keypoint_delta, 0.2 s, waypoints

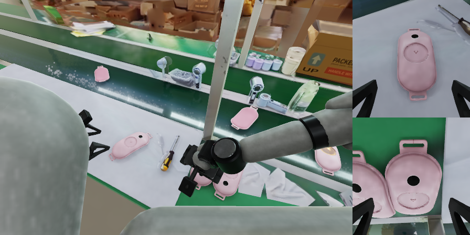R 91 558 298, 15 96 22, -83 0 55, 89. L -275 512 389, 65 60 47, 58 0 -81, 89. Base. Camera 630, 0 71 70, 100 0 0

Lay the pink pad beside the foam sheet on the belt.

R498500500504500498496500502 L501500500502500497496500504 B500500500
